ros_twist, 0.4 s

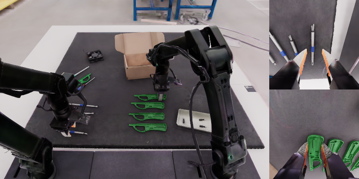R 375 -129 18, -5 -2 -100, -100 0 5, 35. L 176 250 34, -1 0 -100, -99 14 1, 41. Camera -220 -7 623, 73 0 -69, 0 -100 -1

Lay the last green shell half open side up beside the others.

right_twist: {linear: {x: 0.003, y: 0.007, z: -0.011}, angular: {x: 0.00, y: -0.01, z: 0.00}}
right_gripper: {position: 0.000}
left_twist: {linear: {x: 0.000, y: 0.000, z: 0.000}, angular: {x: 0.00, y: 0.00, z: 0.00}}
left_gripper: {position: 0.040}
